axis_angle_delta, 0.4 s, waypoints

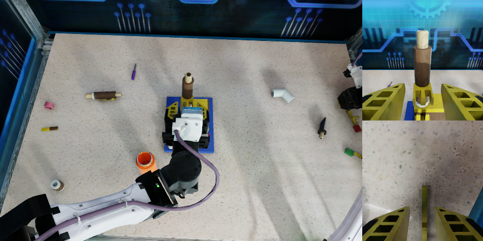R 497 -496 27, 24 11 -96, 32 -95 -3, 28. L 338 27 252, 100 -1 0, -1 -100 0, 42. Camera 34 34 826, 43 1 -90, 4 -100 1

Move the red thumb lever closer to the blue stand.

right position: 1.2 0.1 -1.3; rotation: -0.32 -0.95 -0.05 1.7; gripper: 2.9
left position: 0.0 0.0 0.0; rotation: 0.82 0.46 0.34 0.4; gripper: 4.3
